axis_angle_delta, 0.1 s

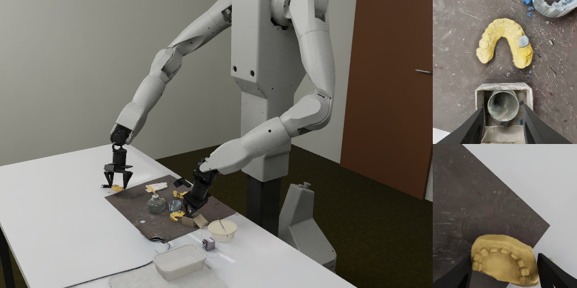R 642 -217 48, 21 19 -96, 68 -73 1, 61. L 501 161 45, 15 -34 -93, -93 -38 -1, 37. Base. Head 0 57. Camera 1298 1518 901, -53 -78 -34, -83 56 0

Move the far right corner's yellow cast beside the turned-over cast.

right position: -2.1 0.4 1.3; rotation: -0.04 -0.15 0.99 3.5; gripper: 4.8
left position: -0.1 0.0 0.5; rotation: 0.57 0.46 -0.68 0.1; gripper: 3.6
base: 0.0 0.0 0.0
head: 0.0 0.2
